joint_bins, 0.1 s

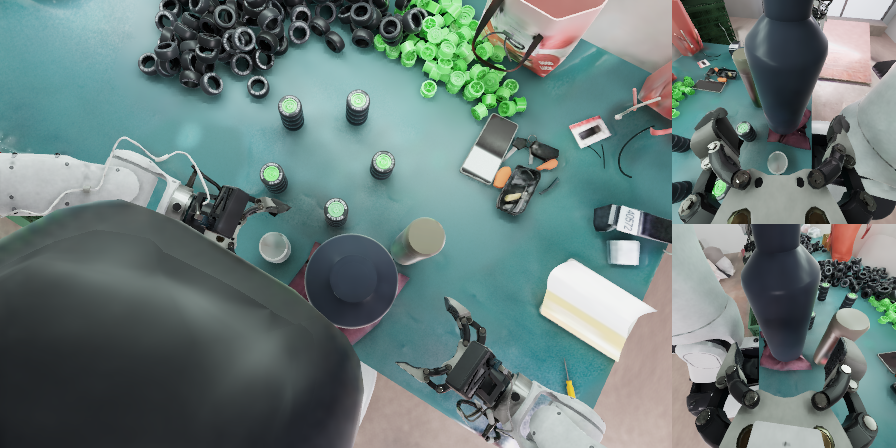R joints 70 -24 -121 -121 -52 -21 -52, 216 -193 270, 14 96 -24, 99 -16 -5, 119. L joints 83 -14 -44 -131 54 -23 12, 212 65 273, 15 -95 -26, -99 -17 4, 119. Camera 195 -55 1007, 13 8 -99, 50 -87 0

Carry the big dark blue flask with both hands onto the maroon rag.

128 128 128 128 128 128 128 254 128 128 128 128 128 128 128 255
